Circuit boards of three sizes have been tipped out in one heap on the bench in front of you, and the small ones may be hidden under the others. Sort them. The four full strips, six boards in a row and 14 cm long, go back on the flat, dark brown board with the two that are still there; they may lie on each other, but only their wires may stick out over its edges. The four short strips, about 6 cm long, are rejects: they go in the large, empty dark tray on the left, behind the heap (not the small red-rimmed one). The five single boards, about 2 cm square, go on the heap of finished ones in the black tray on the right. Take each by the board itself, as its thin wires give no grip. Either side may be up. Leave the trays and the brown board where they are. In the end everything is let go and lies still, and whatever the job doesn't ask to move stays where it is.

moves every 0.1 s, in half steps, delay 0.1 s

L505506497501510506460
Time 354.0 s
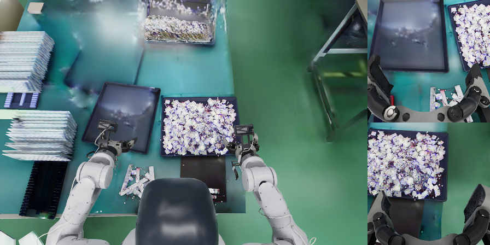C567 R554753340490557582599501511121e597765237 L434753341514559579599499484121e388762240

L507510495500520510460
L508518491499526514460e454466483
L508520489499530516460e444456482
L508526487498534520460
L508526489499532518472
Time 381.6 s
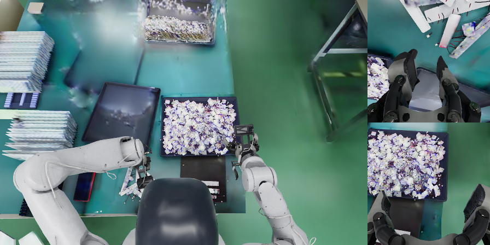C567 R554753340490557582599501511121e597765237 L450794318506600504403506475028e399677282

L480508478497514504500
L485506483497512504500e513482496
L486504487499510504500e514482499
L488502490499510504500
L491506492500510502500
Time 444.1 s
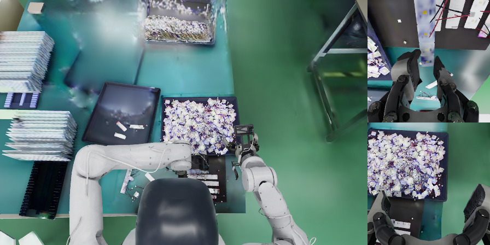C567 R554753340490557582599501511121e597765237 L496797312500600499503499400018e425704296

L557540521502508500500
L535528510
L513522505
L505524505
L504520501500500500514
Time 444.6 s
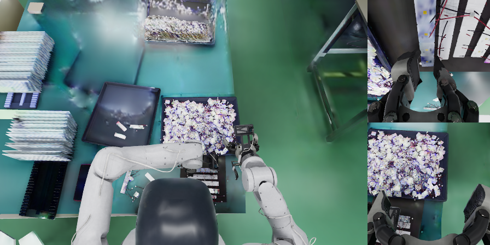C567 R554753340490557582599501511121e597765237 L506804315500600500499500400018e436709296

L500508500500500500511
L500502502500500500507
hold
hold
hold
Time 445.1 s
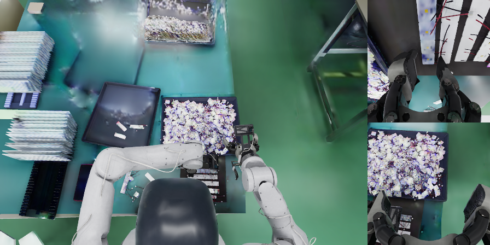C567 R554753340490557582599501511121e597765237 L506805315500600500499500400028e437709296

L500478500
L500456500
L480426498
L458408494
L470438498
L491478502
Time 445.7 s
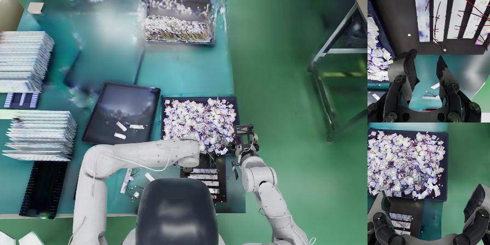C567 R554753340490557582599501511121e597765237 L502792314500600500499500400028e431703297

hold
hold
hold
L476500489500494500500
L453500479500488500500
L440502473500486500500
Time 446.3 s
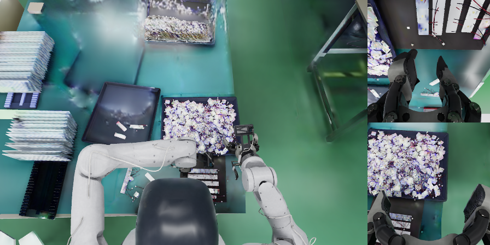C567 R554753340490557582599501511121e597765237 L496791312500600500503500400028e425700296

L436502470500486500500
L436502470500488500500
L438502472500488500500e444482486
L436504470500486500500e444482482
L436504472500486502500
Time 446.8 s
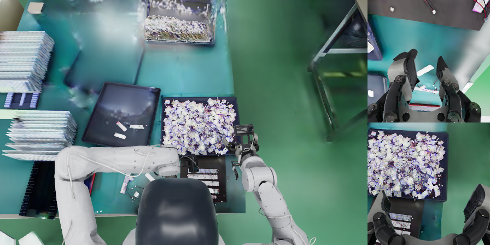C567 R554753340490557582599501511121e597765237 L481792304500600500516500401028e409698292

L436506470500486500500
L436506470500486500500
L436506470500488500500
L444508473500488500500
L453510477500488500500
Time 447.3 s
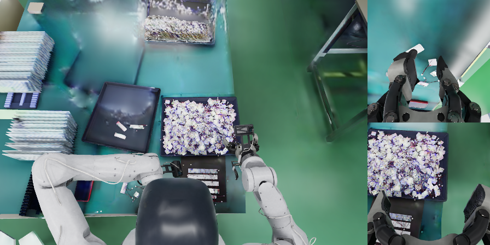C567 R554753340490557582599501511121e597765237 L466794297500600500527500404028e396697287

L462508483500492500500
L468506486500494500500
L476504489500494500500
L481504490
L485506495500496500500
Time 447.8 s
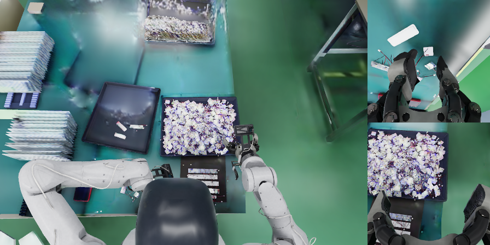C567 R554753340490557582599501511121e597765237 L458796293499600499533500406028e388697282

L489506496500494500500
L491508496
L491510494500496500500
L491510494500494500500
L493508495
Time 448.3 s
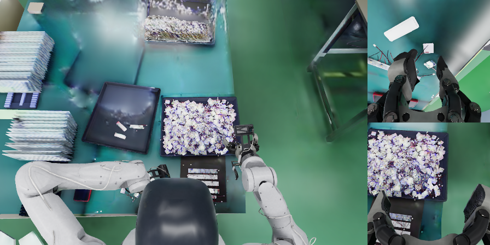C567 R554753340490557582599501511121e597765237 L455797292499600500537500407028e386698280

L497504495
Le494510497
Le494510497
hold
hold
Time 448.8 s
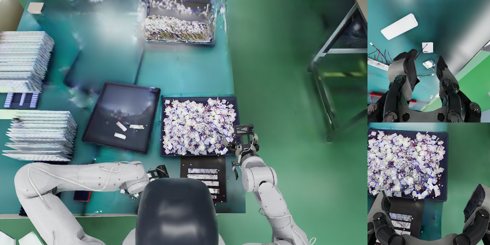C567 R554753340490557582599501511121e597765237 L454798291500600500538500408028e385700280

hold
L498516500
L498534500500498500500
L496538497
L498532498
L498524500
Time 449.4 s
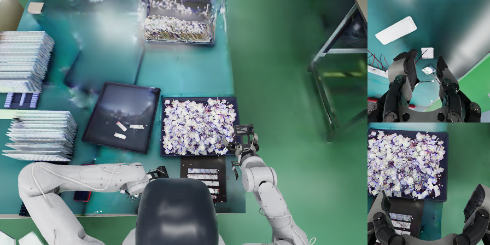C567 R554753340490557582599501511121e597765237 L454804291500600500539500408028e386702281

L498520500
L500514500
L500510500
L500506500
L500504500
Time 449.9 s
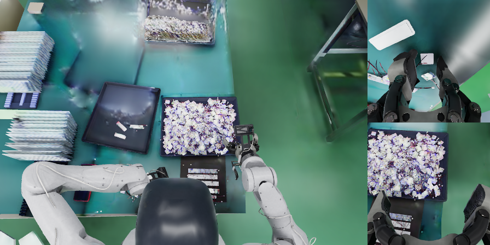C567 R554753340490557582599501511121e597765237 L454807291500600500539500408028e387704281

L500502502500498500494
L500502502500498500494
L500502500500500500488
L500502500500500500488
L500502500500500500489
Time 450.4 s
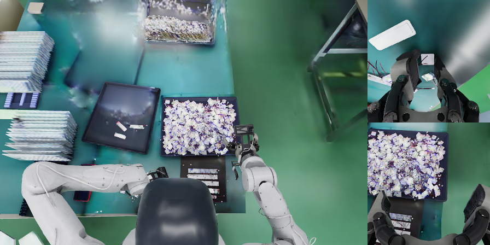C567 R554753340490557582599501511121e597765237 L454807291500600500540500408019e387704281

L500500500500500500491
L500500500500500500494
L500500500500500500494
L500494500500500500504
L500486500
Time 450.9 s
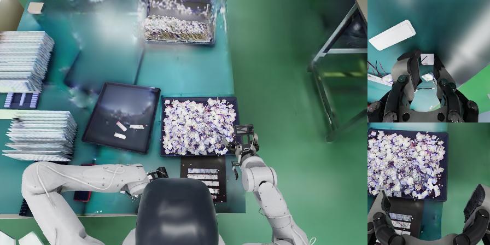C567 R554753340490557582599501511121e597765237 L454807291500600500540500408018e387704281

L500468500
L502454502
L503444505e481486484
L501440504e481484482
L503462505
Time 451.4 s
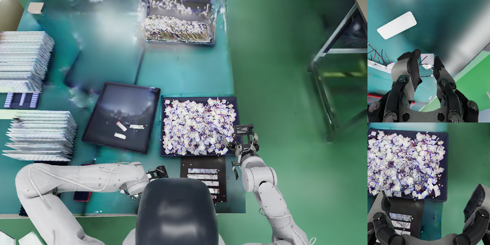C567 R554753340490557582599501511121e597765237 L453798291499600499540499408018e385701279

L501484504
L500496502
L500496502
L500496502
L500496502
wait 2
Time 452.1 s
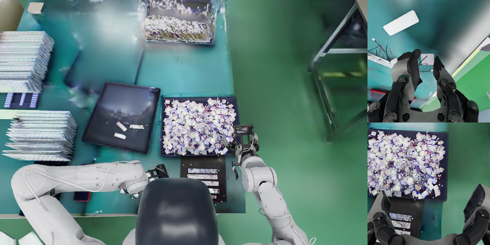C567 R554753340490557582599501511121e597765237 L454795291499600500540500408018e384700279

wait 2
L511488518504506499500
L520474536509510498500
L530476556513512498500
L535484565513512498500
L535488565513512498500
L535490565513512498500
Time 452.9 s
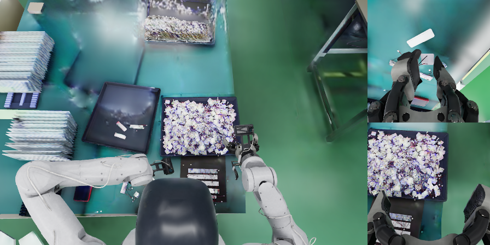C567 R554753340490557582599501511121e597765237 L460791302501600507531506405018e388698282

L537494566511512498500
L537496566511512498500
L537498566511512498500
L537500564511512498500
L535502563511510498500
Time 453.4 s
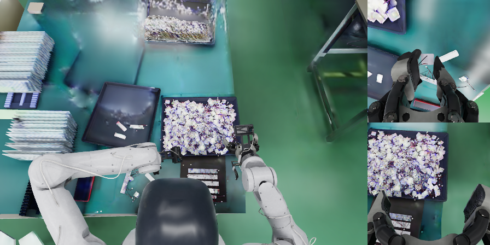C567 R554753340490557582599501511121e597765237 L469789319504599517519515403018e396697287

L535504561511512498500e527522517
L537506564511512498500e530524516
L536508560509510498500
L537510562511512498500
L537512564511512498500
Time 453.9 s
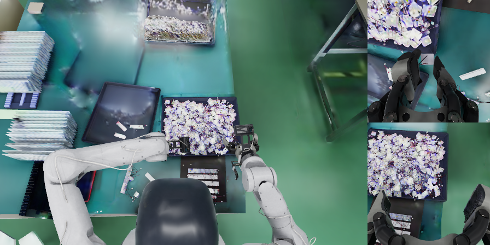C567 R554753340490557582599501511121e597765237 L478789335508596525509525403018e405700291

L534512559509512498500
L532516559511512498500
L533522561511510498500
L532524557508510499500e537534511
L530532556508510499500e537540509
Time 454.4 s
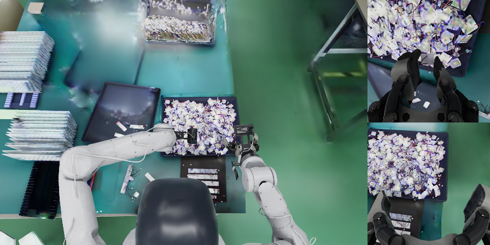C567 R554753340490557582599501511121e597765237 L488793353514593534497535406018e415705295

L533540553509510498500
L519530530504506499500
L506528511
L503528507
L502522502500500500514
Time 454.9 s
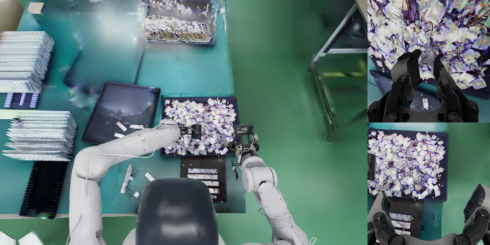C567 R554753340490557582599501511121e597765237 L492798361517591537493539408018e421710296

L500512500500500500511
L500504500500500500507
L500504498
L500504498
L500504498
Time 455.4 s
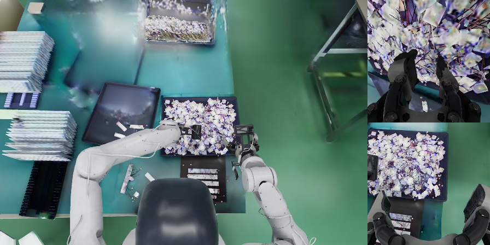C567 R554753340490557582599501511121e597765237 L492800361517591537493539408027e421711296

L500482498
L500458500
L488426488
L473408471
L481438480
L496474497e484498497
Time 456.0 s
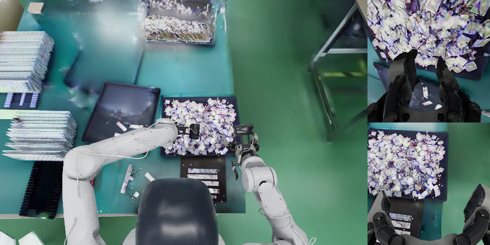C567 R554753340490557582599501511121e597765237 L489787357516592537493538408027e416705295

Le496510499
hold
hold
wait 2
L484502475495510505500
L471506450490520508500
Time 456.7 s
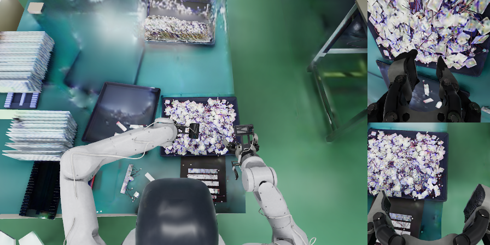C567 R554753340490557582599501511121e597765237 L488786354517592535490537408027e412704294

L464506442490520510500
L462508442490520508500
L462508440490520508500
L473504460495514507500
L475504461495514507500e474504489
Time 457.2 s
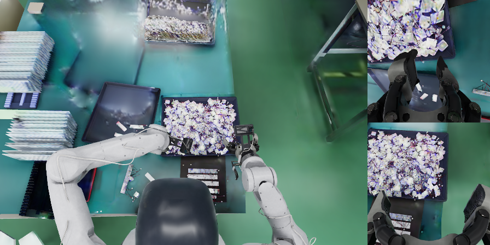C567 R554753340490557582599501511121e597765237 L480788341515596524472528408027e404702291

L467508449492518509500e466506486
L465512439490518508500
L475508457493512505500
L473508458495514505500
L467510449493518507500
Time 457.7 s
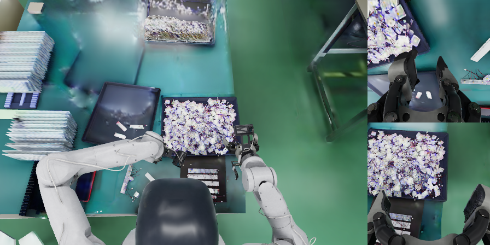C567 R554753340490557582599501511121e597765237 L472790329511598516458519411027e398702288

L465514439490520508500
L475508461495514507500
L478508463493512507500
L475510461493514507500
L475512461495514505500
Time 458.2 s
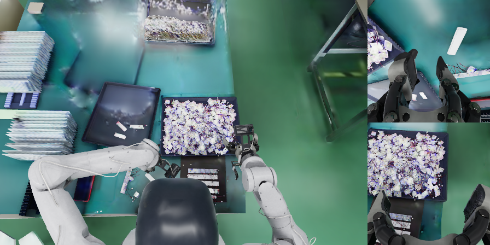C567 R554753340490557582599501511121e597765237 L465793316506600508444510418027e393701286

L480510468495510503500e495482495
L485510473495508503500e500478498
L485506483497508506500
L491508484497508504500
L494508489497506504500
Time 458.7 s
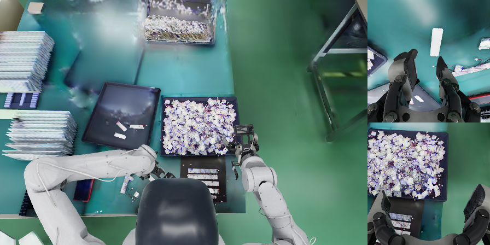C567 R554753340490557582599501511121e597765237 L461796309503600504437505423027e392699284

L496508489495506503500e511484504
L496510491495506503500e515480507
L492506497499506504500
L493506495499506504500
L497506495
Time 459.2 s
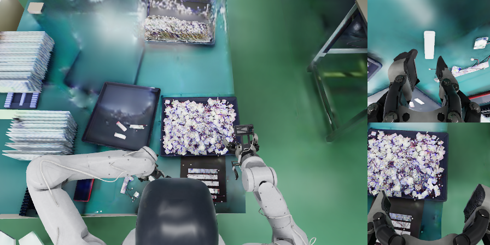C567 R554753340490557582599501511121e597765237 L459798307500600501432501426027e394696285

L500504498e509482504
Le510482502
L497498504
hold
hold
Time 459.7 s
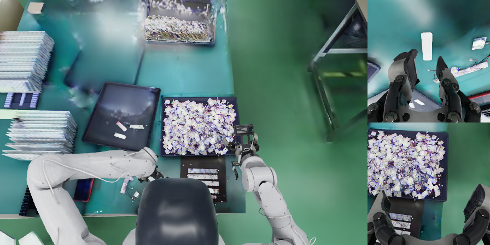C567 R554753340490557582599501511121e597765237 L459798306499600500431500427027e395695286

hold
L500516502
L500532502
L496538497
L497534495
L498526498e519492510
L501520496e521484510
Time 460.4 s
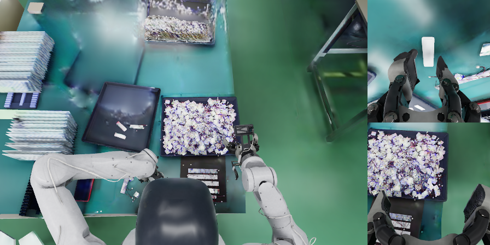C567 R554753340490557582599501511121e597765237 L459805307500600500432500427027e396698287

L495510503
L498508502
L500506500
L498504498e513484505
L498504498498500500494e514482503
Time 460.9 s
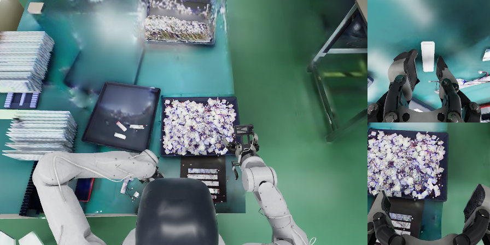C567 R554753340490557582599501511121e597765237 L459807307500600500432500427027e399697288

L496500499500502500494
L498500500500500500488
L498500498500500500488
L500500500500500500489
L500500500500500500491
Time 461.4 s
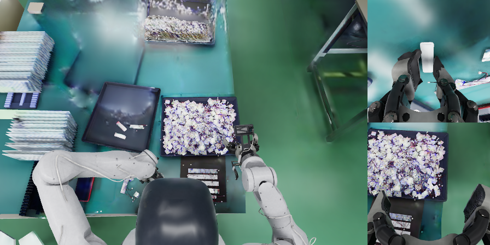C567 R554753340490557582599501511121e597765237 L459807307500600500431500427016e400695288

L500500500500500500494
L500500500500500500494
L500494500500500500504
L500486500
L500470500
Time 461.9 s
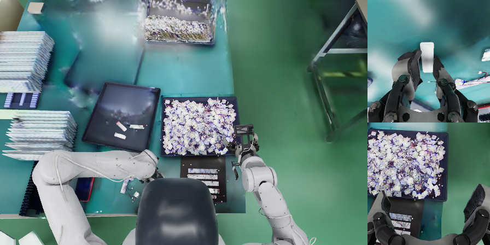C567 R554753340490557582599501511121e597765237 L459807306500600500431500427016e400694288

L500458502
L501446504e502450488
L501440504e503444484
L499462504
L500488502
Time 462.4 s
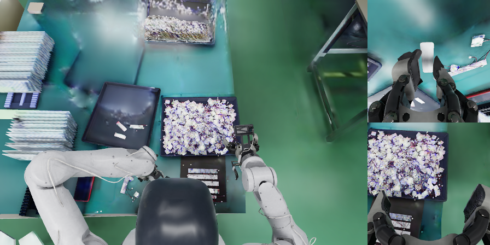C567 R554753340490557582599501511121e597765237 L459796307500600500431500427016e399685286

hold
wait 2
L490490521502490498500
L482480541507480497500
L474482564511476498500
L471490570511478498500
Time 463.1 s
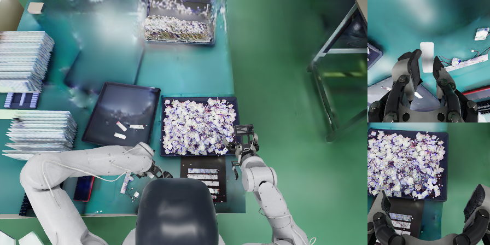C567 R554753340490557582599501511121e597765237 L457793312501600503438503422016e397684284

L470494572511476498500
L471498570509476496500
L469504568509478496500
L469506568509476498500e504504503
L472510566507476497500e509506508
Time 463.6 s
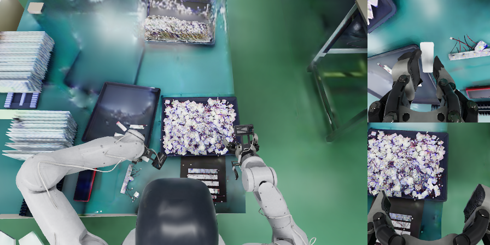C567 R554753340490557582599501511121e597765237 L449792329503599512456512411016e395685283

L471510568509478498500
L469512568509478498500
L472518562507478497500
L472524564509478498500
L472526562509478498500
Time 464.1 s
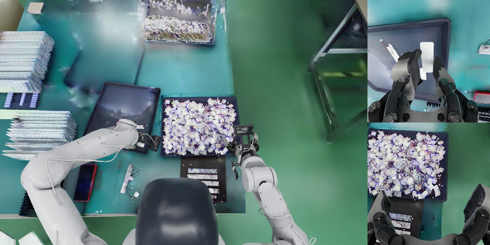C567 R554753340490557582599501511121e597765237 L442794347502598520475520405016e397688285

L475534556507478497500
L480544553507480497500
L488534530505488497500e506538511
L496528511e499528504
L499526508
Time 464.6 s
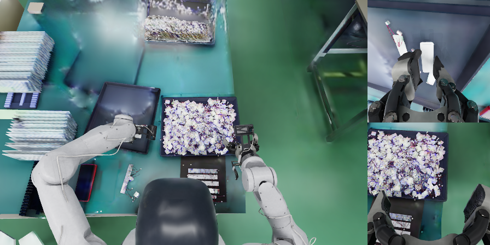C567 R554753340490557582599501511121e597765237 L436802358501597526490526404016e399696288

L499518504498500500514
L502508500498500500513
L502502502500500500509
hold
hold
